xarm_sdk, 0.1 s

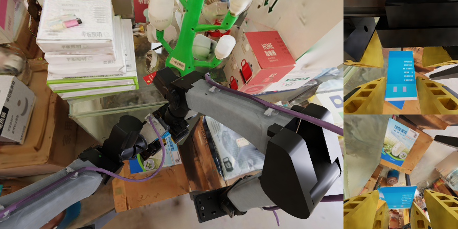R 269 -114 63, -7 16 -99, -90 -43 -1, 69. L 256 -77 64, 33 -72 -62, -91 -42 0, 45. Camera 95 -22 615, 37 -20 -91, -23 -97 12
right.set_servo_cartesian([269.3, -113.7, 63.1, -179.5, 9.9, -64.7])
right.set_gripper_position(632)
left.set_servo_cartesian([256.4, -77.2, 63.9, 179.9, -52.0, -65.2])
left.set_gripper_position(409)

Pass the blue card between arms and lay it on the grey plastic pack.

right.set_servo_cartesian([273.8, -116.3, 65.7, -177.8, 8.5, -64.9])
right.set_gripper_position(620)
left.set_servo_cartesian([256.4, -77.3, 64.0, 179.9, -52.0, -65.2])
left.set_gripper_position(380)
